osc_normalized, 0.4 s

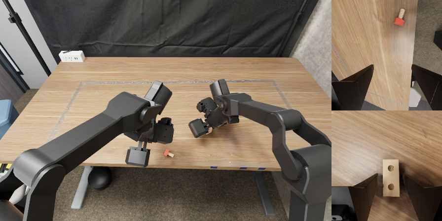R 476 -137 19, 36 20 -91, 46 -89 -1, 46. L 355 99 126, 38 11 -92, -92 16 -36, 70. Camera 21 18 620, 67 1 -74, -1 -100 -2

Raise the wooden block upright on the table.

[0.003, 0.000, -0.009, 0.000, -0.006, 0.010, 0.96, 0.000, 0.000, 0.000, 0.000, 0.000, 0.000, -0.63]
